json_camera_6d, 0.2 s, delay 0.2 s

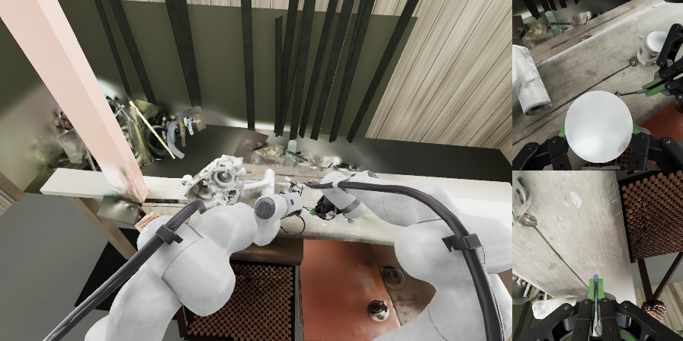R 257 187 1139, -45 47 76, -34 70 -63, 6. L 147 150 1114, 35 9 93, 83 43 -35, 69. Camera 1086, 2 -66 -75
{"right": {"position": [0.257, 0.187, 1.139], "rotation": [0.825, 0.544, 0.153, -0.344, 0.698, -0.627], "gripper": 0.006}, "left": {"position": [0.147, 0.150, 1.114], "rotation": [0.438, -0.896, -0.074, 0.829, 0.434, -0.353], "gripper": 0.069}}

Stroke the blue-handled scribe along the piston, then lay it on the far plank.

{"right": {"position": [0.278, 0.143, 1.183], "rotation": [0.911, 0.310, 0.270, -0.066, 0.759, -0.648], "gripper": 0.000}, "left": {"position": [0.146, 0.152, 1.128], "rotation": [0.436, -0.897, -0.073, 0.829, 0.432, -0.355], "gripper": 0.028}}
